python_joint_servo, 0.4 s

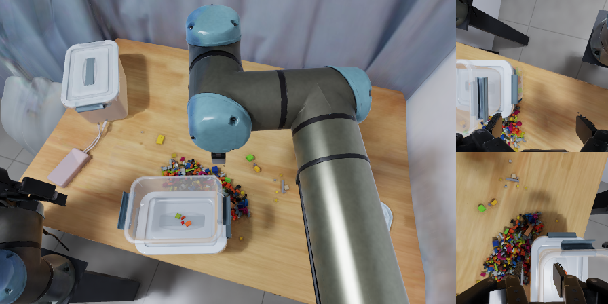R joints 109 -93 88 -80 -90 273, 379 -78 348, -9 -3 -100, -95 -29 9, 39. L joints 29 -155 130 -88 -95 -78, 175 260 303, 11 -38 -92, -26 88 -39, 88. Camera 100 -175 897, 46 13 -88, 27 -96 0
right.servo_j([1.904, -1.621, 1.528, -1.404, -1.570, 4.766])
right.gripper.move(0.039)
left.servo_j([0.503, -2.714, 2.267, -1.532, -1.662, -1.362])
left.gripper.move(0.088)

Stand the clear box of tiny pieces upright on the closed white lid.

finish()
